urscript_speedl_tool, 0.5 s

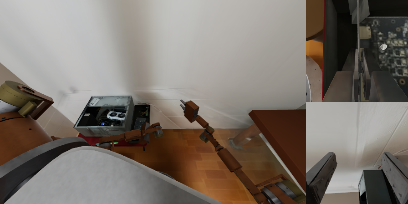R 210 642 552, -46 10 88, 8 99 -7, 44. L -160 871 369, -57 82 4, 8 1 100, 2. Base. Head 23 49. Camera 919, -3 75 67, 100 4 0

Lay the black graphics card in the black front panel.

speedl(in_tool([0.000, 0.000, 0.000, 0.00, 0.00, 0.00]), a=5) # right
rq_move(121) # right
speedl(in_tool([-0.010, 0.000, 0.016, 0.00, 0.00, 0.00]), a=5) # left
rq_move(255) # left
set_base([0.000, 0.000, 0.000])
set_head([0.00, 0.00])
